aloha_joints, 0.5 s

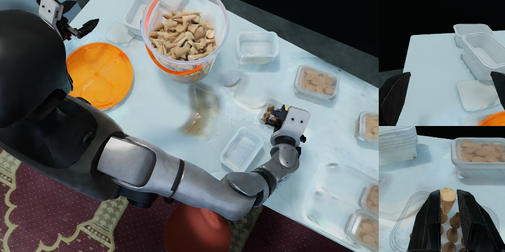R joints -18 -74 58 39 95 -28 33, 296 -372 73, 89 16 -43, 16 -99 -2, 15. L joints 2 12 26 -25 -6 33 -38, 300 215 108, 92 -25 -29, -25 -97 4, 82. Camera -7 -249 828, 20 10 -97, 44 -90 -1
[0.033, 0.211, 0.456, -0.434, -0.112, 0.571, -0.670, 1.00, -0.315, -1.286, 1.014, 0.684, 1.661, -0.487, 0.580, 0.18]

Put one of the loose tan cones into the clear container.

[0.033, 0.211, 0.456, -0.434, -0.112, 0.571, -0.670, 1.00, -0.328, -1.207, 1.023, 0.818, 1.644, -0.498, 0.634, 0.13]
